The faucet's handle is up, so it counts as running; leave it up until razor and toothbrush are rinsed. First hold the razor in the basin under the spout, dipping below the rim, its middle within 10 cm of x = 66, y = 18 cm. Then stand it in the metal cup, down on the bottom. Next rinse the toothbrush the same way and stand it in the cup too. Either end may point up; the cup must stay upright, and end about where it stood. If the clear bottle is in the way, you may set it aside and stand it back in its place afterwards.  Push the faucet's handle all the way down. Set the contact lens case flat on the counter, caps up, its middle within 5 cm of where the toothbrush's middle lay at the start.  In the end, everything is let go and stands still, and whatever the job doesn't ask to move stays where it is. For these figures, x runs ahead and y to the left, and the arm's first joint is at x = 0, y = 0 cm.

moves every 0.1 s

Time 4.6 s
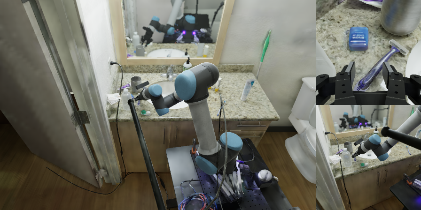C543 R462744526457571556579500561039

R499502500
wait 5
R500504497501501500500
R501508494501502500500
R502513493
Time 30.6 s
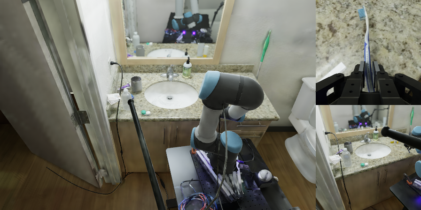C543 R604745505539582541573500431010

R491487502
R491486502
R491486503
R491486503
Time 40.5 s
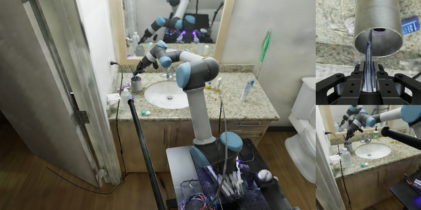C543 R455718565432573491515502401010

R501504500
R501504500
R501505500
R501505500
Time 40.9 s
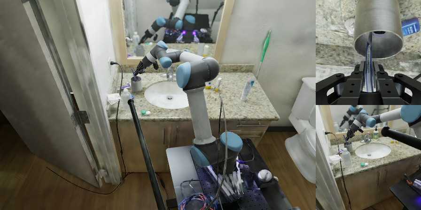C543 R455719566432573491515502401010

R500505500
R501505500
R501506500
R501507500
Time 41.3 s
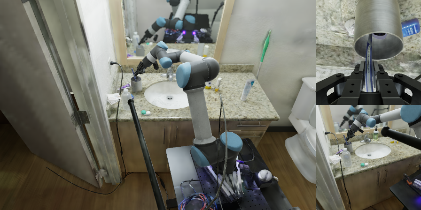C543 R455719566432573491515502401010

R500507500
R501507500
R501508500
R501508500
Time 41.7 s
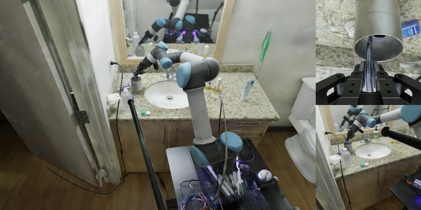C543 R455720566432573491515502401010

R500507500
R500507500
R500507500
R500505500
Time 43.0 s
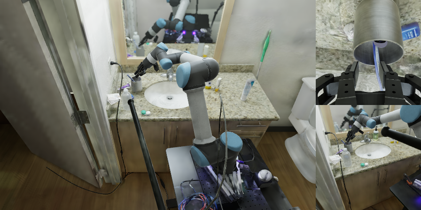C543 R456722566432573491515501401030

R506491501
R509488502
R510487502
R510485502
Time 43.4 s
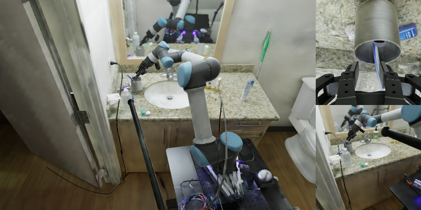C543 R458720566432573490515501401030

R510484501
R510484501
R510484502
R507488501
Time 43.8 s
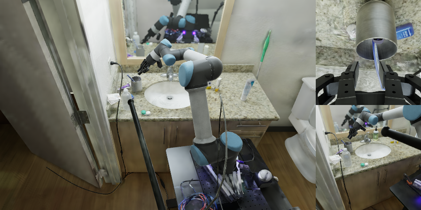C543 R462716567432573490515501401030

R503491501
R500494500
R500495500
R500496500
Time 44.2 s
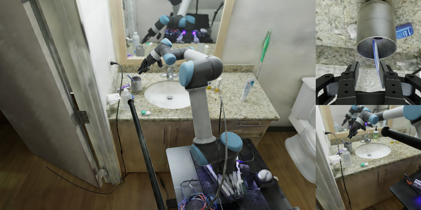C543 R463715567432573490515501401030

R500496500
R500497500
R500498500
hold
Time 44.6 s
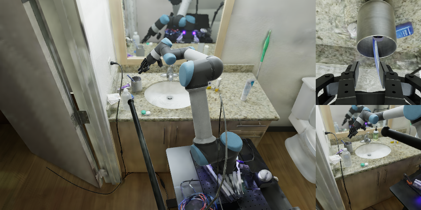C543 R463714567432573491515501401030

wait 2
R506500504503500498500
R522503516509500493500
R545506532517500487500
R568506546523501481500
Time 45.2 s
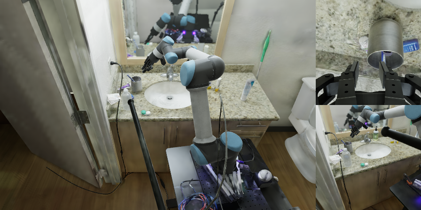C543 R473715574440580501516513402030

R586502553527502476500
R598496555528503472500
R602490551526503471500
R596485543521503473500
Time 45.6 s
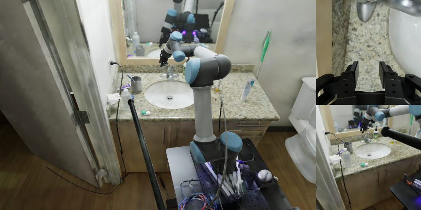C543 R507713593470590532522539411030

R579484532516503478500
R552489519510503485500
R524496507504502493500
R507500501
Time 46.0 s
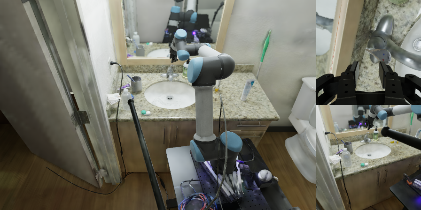C543 R524709600486589543527545415030

hold
hold
hold
R501506500500500500470
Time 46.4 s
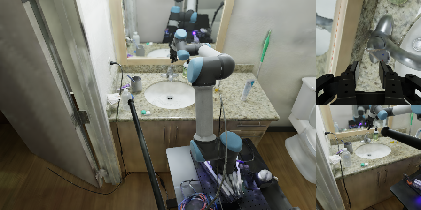C543 R524709600486589543527545415028

R502510499500500500470
R503514498500500500473
R504516498500500500488
R504515496
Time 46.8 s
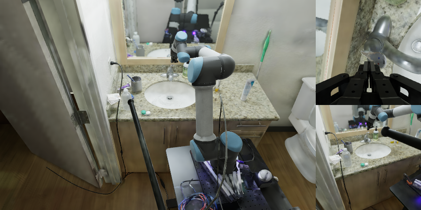C543 R526713599486589544526546415001

R504514495
R502510496
R502508496
R502507495
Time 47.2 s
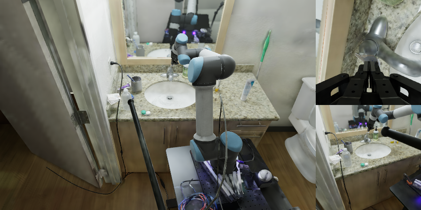C543 R526716598486589544526546415001

R503508493
R502508494
R502508494
R502508494
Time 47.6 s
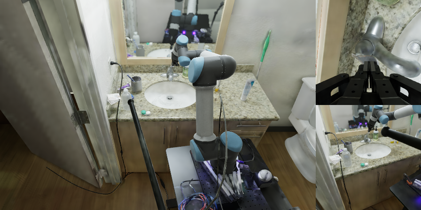C543 R527717596486589544526546415001

R503509494
R502509495
R502508495
R502508495
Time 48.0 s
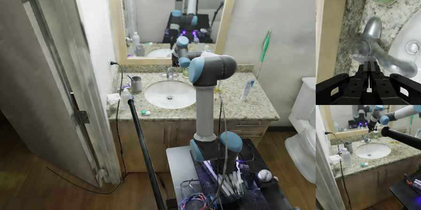C543 R528718594486589544526546415001

R502508496
R502507497
R501507497
R501507497
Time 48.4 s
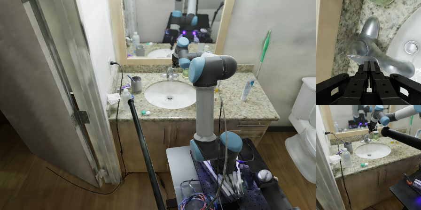C543 R528719594486589544526546415001

R501506497
R501506497
R501507497
R501506497
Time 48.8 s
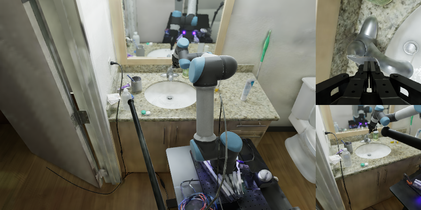C543 R528720593486589544526546415001

R501506497
R501506497
R501506497
R501506497
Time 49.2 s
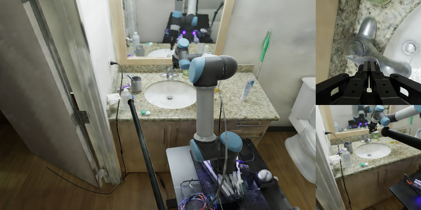C543 R529721592486589544526546415001

R501506497
R501506497
R501505497
R501504498
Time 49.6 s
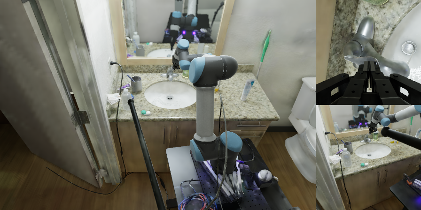C543 R529721592486589544526546415001

R500503499
R500503499
R500503499
R500503499
R500502500
R500502500
hold
R500502500
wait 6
R501498498500500500540
R501495496500500500540
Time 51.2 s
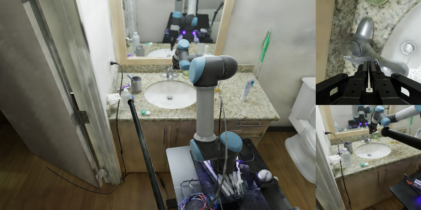C543 R529722591486589544527546415009

R502491494500500500540
R502490494500500500539
R502488494500500500527
R502488494500500500514
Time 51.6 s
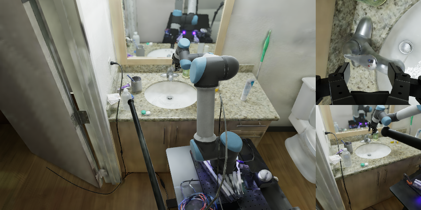C543 R530719589486589543527545415054

R501491496
R501494498
R500497499
R500497499
R500497500
R500496500
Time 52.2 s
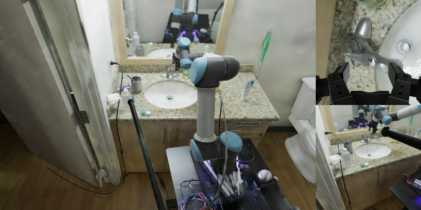C543 R530718588487589543527545415055

R500497500
R500498500
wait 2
R497501498
R489504491498502501500
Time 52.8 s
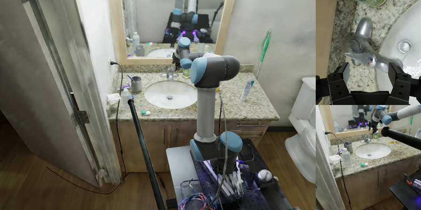C543 R529717588486589543526545415055

R477509481495504503500
R465514469492507504500
R456518459490508505500
R449521449489510504500
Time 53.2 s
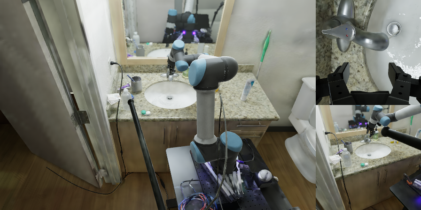C543 R517722576485592535517538409055

R446524440488512504500
R444526431487514503500
R446526425486515502500
R449526421486516501500
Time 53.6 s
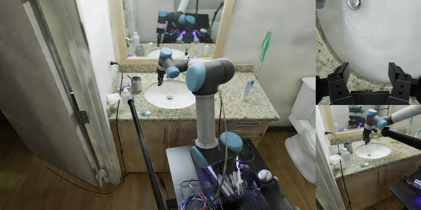C543 R497731552486597522499522403055

R455525419486516499500
R460525418487516498500
R467523420489515496500
R473521423490514496500
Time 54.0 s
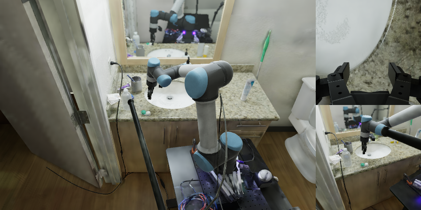C543 R483740523492599509480507402055

R480518430492513495500
R485515438493511495500
R489512449495510495500
R493509462496507496500
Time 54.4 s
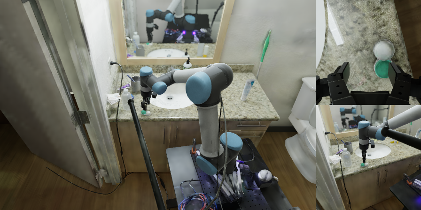C543 R478745502499600501467501406055

R496506476498505498500
R499503489
R500501496
hold
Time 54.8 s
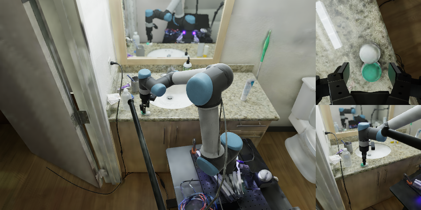C543 R477746497500600500464500407055

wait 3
R499503499500497499500
R499506499500494499500
R498507499500492500500
R498507499500494500500
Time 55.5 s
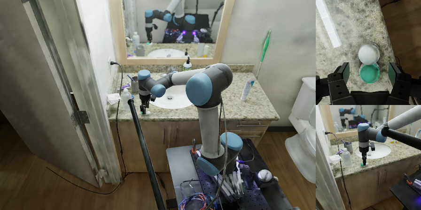C543 R477747497500600500470500405055

R498507499499496500500
R499508500
R500507500
R500506501500499500500
